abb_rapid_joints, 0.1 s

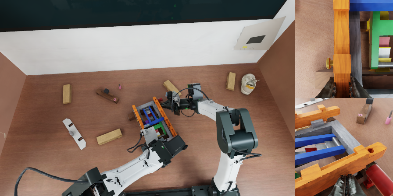R joints 5 121 70 -4 -65 -52, 425 -60 103, 16 92 -35, 98 -18 0, 0. L joints -61 97 62 -49 -31 -79, 228 22 107, 49 17 -85, 34 -94 1, 14. Camera 57 43 865, 48 -3 -88, -7 -100 -1
T_ROB_R: MoveAbsJ [4.9,120.7,69.6,-4.0,-65.4,-52.0], vmax, fine, tool0;
T_ROB_R: g_MoveTo 0.0;
T_ROB_L: MoveAbsJ [-60.9,97.1,62.4,-49.5,-30.9,-79.1], vmax, fine, tool0;
T_ROB_L: g_MoveTo 14.2;

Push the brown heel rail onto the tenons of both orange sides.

T_ROB_R: MoveAbsJ [4.9,120.7,69.6,-3.9,-65.4,-52.0], vmax, fine, tool0;
T_ROB_L: MoveAbsJ [-60.7,97.0,62.2,-49.5,-30.9,-79.0], vmax, fine, tool0;
T_ROB_L: g_MoveTo 39.2;
